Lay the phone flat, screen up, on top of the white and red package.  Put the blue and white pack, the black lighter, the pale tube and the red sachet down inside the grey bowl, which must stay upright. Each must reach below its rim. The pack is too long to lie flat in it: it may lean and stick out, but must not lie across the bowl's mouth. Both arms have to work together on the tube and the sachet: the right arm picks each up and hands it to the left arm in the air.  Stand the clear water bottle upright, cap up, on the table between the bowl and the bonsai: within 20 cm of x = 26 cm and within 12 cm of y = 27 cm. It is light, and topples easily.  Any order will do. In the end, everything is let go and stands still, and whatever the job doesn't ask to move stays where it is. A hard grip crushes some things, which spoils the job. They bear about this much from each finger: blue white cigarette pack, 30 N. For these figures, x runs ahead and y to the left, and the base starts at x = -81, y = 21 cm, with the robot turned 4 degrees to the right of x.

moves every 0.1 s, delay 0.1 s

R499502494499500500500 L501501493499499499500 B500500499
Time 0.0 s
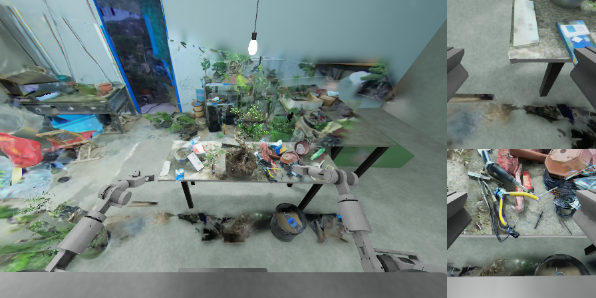C543 R611688413498567574600502500075e618642273 L380699402499567574600502500075e380644259 E500543

R499506486497499499500 L499505484498497498500
R497512471493499498500 L501507466497494496500
R495517459490498498500 L504510451496491493500
R494521448488498498500 L505512441494489492500e511498454
R493523439487498497500 L506512433494488491500e509494448
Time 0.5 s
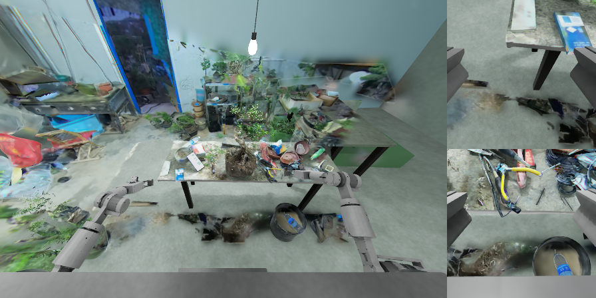C543 R609693397498576564600501502075e617643267 L383700384496570571599492513075e385643245 E500543

R493524437486497497500 L506513430494488492500
R493524437486497497500 L506513429493488491500
R493523438486497497500 L507512429493488491500e510483446
R492524437486497497500 L506512429494488491500e505478445
R493523439486498497500 L506513430494489491500
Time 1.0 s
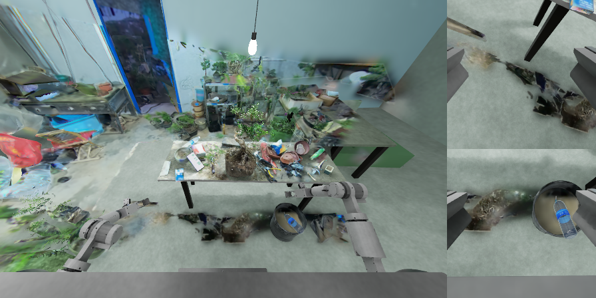C543 R604704364499590543600497508075e616644255 L387704349494577563591478535075e392636218 E500543

R493523437486498497500 L506513429493487491500
R494520446488498497500 L506512429493488491500e493467450
R495519451489498498500 L506511429494489492500e485463450
R497512468493498499500 L506512430494489492500
R499508478495499499500 L506511428494489492500
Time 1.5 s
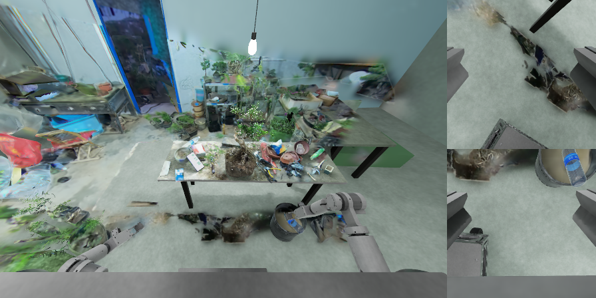C543 R601714338501597524599496512075e615644247 L392708314496583555575466556075e393620193 E500543

R500504490 L506509437494489492500e490461465
R501502496 L503509442494491494500e490464471
R501501499 L500507459496495496500
R501502499 L500505473497497498500
R501502499 L499504486
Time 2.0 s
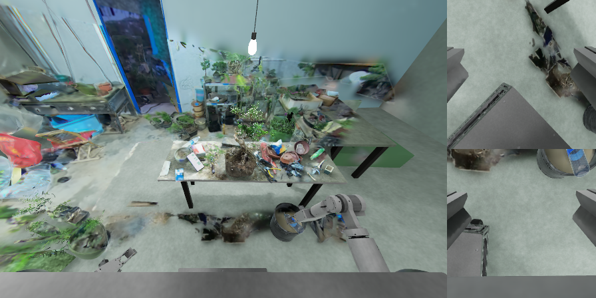C543 R601714336501598522599496512075e615644245 L395711291498587549563463569075e390604179 E500543

L498503494e492498499
L497502497e490500500
L497503497
L497503496
L497503497
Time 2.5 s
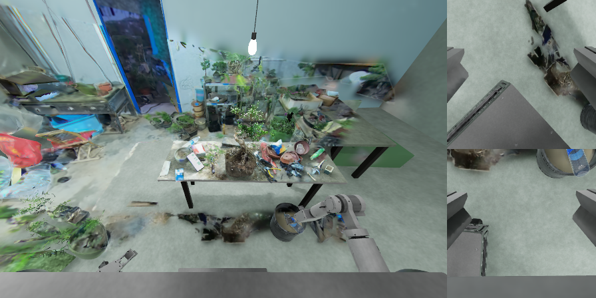C543 R601715336501598522599496513075e615644245 L396711291499587549562462569075e389603178 E500543

L498502498
L499501498
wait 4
B505500498
B510501497
B515501496
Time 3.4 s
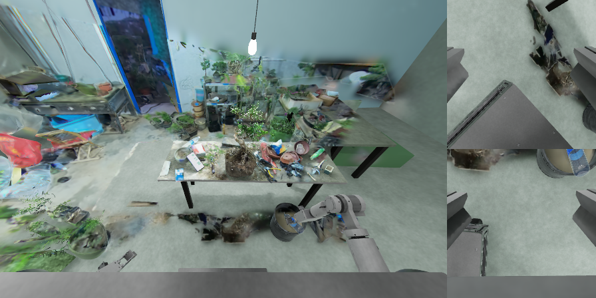C543 R601715336501598522599496513075e615644246 L396711290499588548562463569075e389603179 E500543

B518501495
B520501495
B520502495
B520502495
B520502495
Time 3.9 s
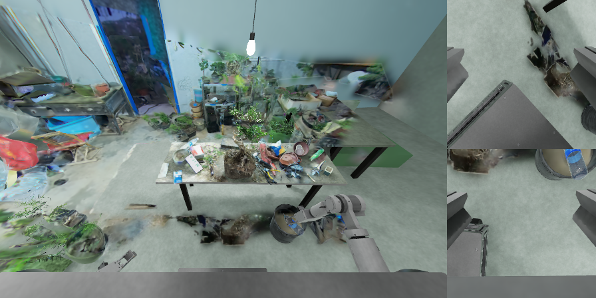C543 R597716332501598522599496512075e610645241 L392712287499588548562463569075e384605175 E500543

B520503495
B519503495
B519503494
B519503494
B520503495
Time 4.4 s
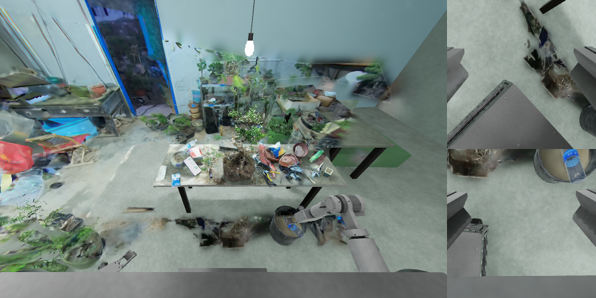C542 R598714338501598522599496513075e612643247 L393711292499588548562463569075e387603180 E500543

B520503495
B520503495
B520503495
B520503495
B520502494
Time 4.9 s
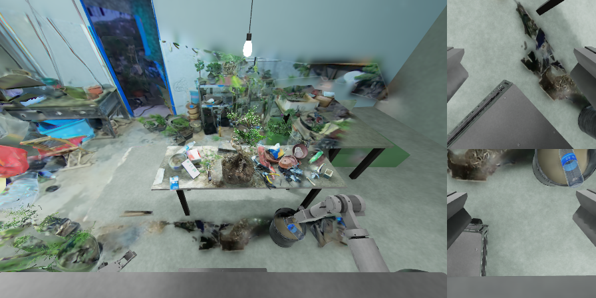C543 R603711333501598522599496513075e617640242 L398707286499588548562463569075e392599175 E500543

B520502494
B520502494
B519503495
B519503495
B519503495
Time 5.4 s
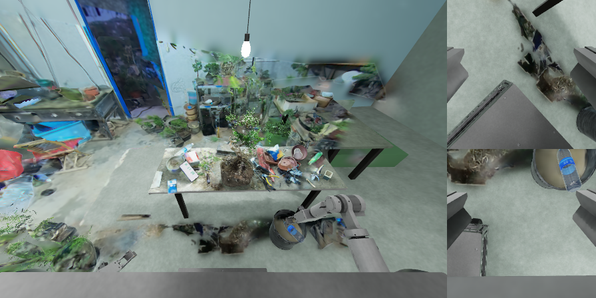C542 R596717336501598522599496512075e610646245 L391714290499588548562463569075e384606179 E500543

B520503495
B520503494
B520503494
B520503495
B520503495
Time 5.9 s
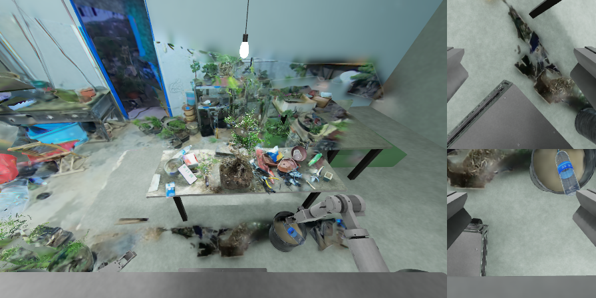C543 R602714333501598522599496512075e616643242 L397710287499588548562463569075e390602176 E500543

B520502495
B520502495
B519502494
B519502494
B519502494
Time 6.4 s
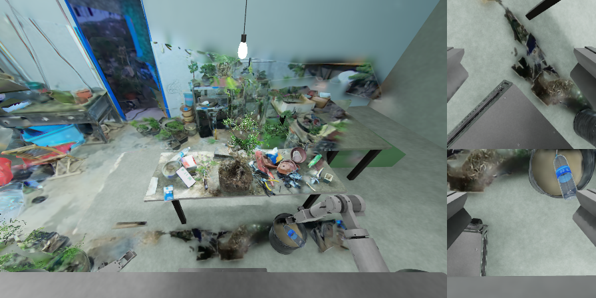C544 R598716336501598522599496515075e613645246 L393712286498588548560463570075e389604175 E500543

B519502495
B520502495
B520502495
B520502495
B520502495
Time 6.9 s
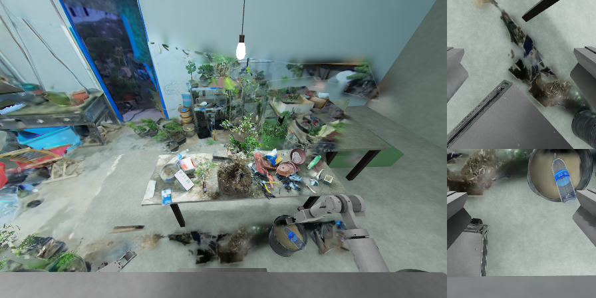C543 R594711337502598522599496511075e607640246 L388708294499588548563463568075e380600182 E500543

B520502495
B520502494
B520502494
B520502495
B520502495
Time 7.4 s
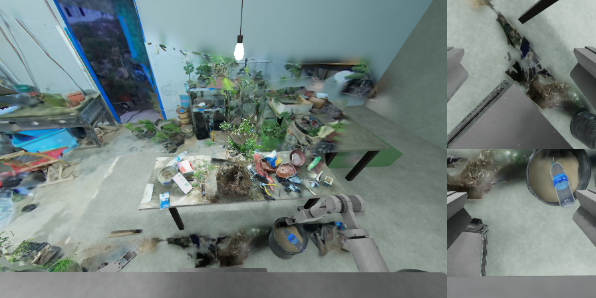C542 R598712335502598522599496511075e610641244 L392708291499588548563463569075e384600180 E500543

B519501495
B519501494
B519501494
B520501495
B520501495
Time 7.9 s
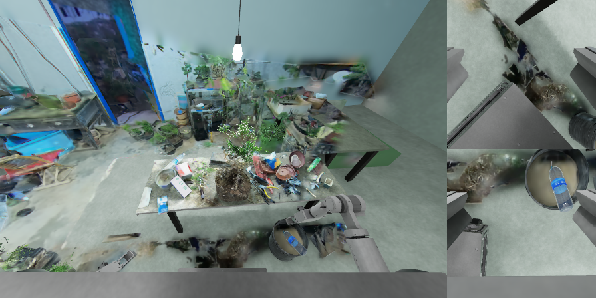C543 R599715336501598522599496513075e613644245 L394711290499588548562463569075e387604178 E500543

B520501495
B520501495
B520500494
B520500494
B520500495
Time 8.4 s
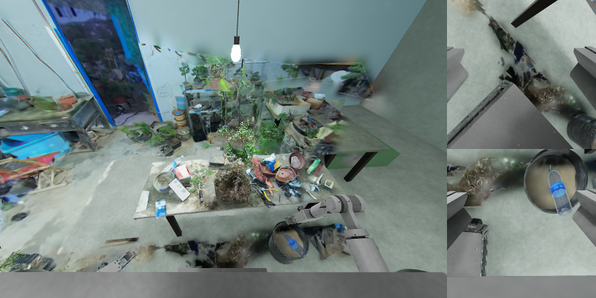C543 R597715335501598522599496512075e611644244 L392712290499588548562463569075e385604178 E500543

B520500495
B520500495
B520500495
B520500494
B520499494
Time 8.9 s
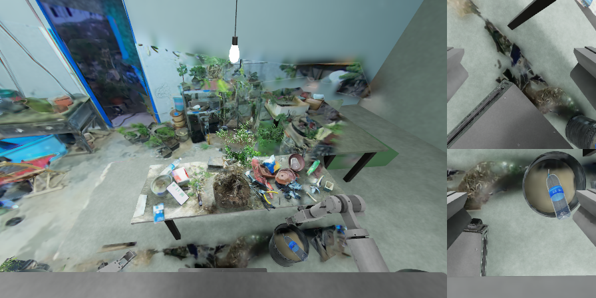C544 R600718334501598522599496513075e615647243 L395715287498588548561463570075e389607176 E500543

B520499495
B520499495
B520500495
B520500495
B520500494
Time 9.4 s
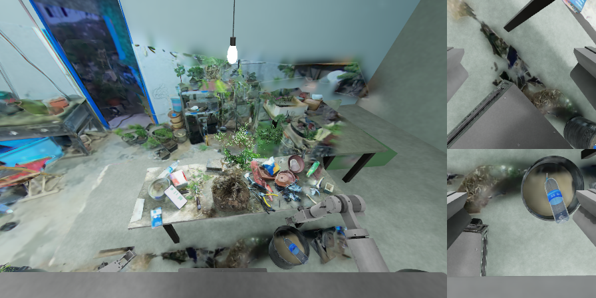C543 R601718335501598522599496512075e614647244 L395715290499588548562463569075e388607178 E500543

B520500494
B520499495
B520499495
B520499495
B520500494
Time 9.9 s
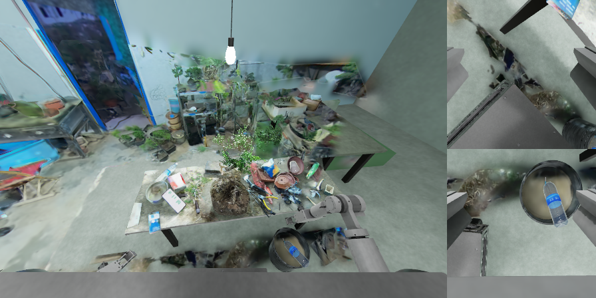C542 R597714336502598522599496511075e610643245 L391710293499588548563463568075e383602181 E500543

B520500494
B520500495
B520500495
B520499495
B520499495
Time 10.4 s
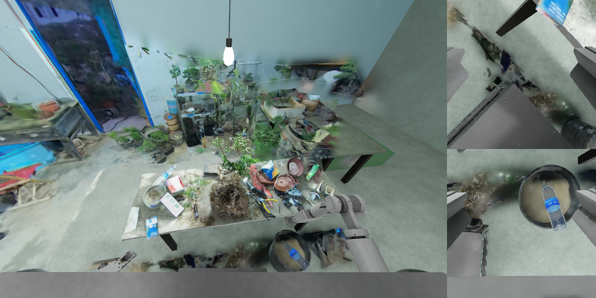C542 R602714339501598522599496512075e615643248 L396710293499588548562463569075e389602182 E500543

B520499494
B520500495
B520500494
B520500494
B520500495
